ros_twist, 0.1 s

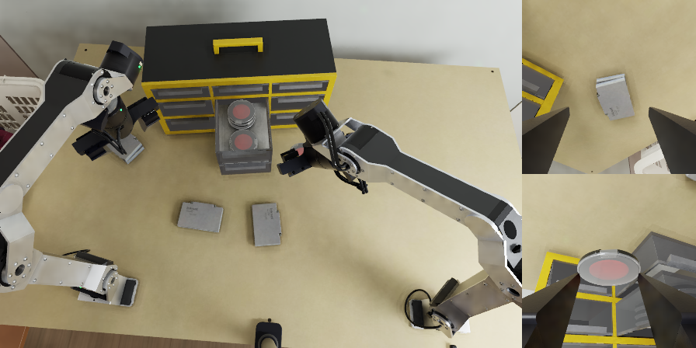R 304 -47 118, 43 25 -87, -50 87 0, 59. L 288 325 159, 19 19 -96, -68 73 1, 77. Camera -45 22 794, 40 3 -92, 7 -100 0

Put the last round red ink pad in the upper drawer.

right_twist: {linear: {x: 0.000, y: 0.000, z: 0.000}, angular: {x: 0.00, y: 0.00, z: 0.00}}
right_gripper: {position: 0.053}
left_twist: {linear: {x: 0.072, y: 0.118, z: -0.041}, angular: {x: 0.00, y: 0.02, z: 0.39}}
left_gripper: {position: 0.078}
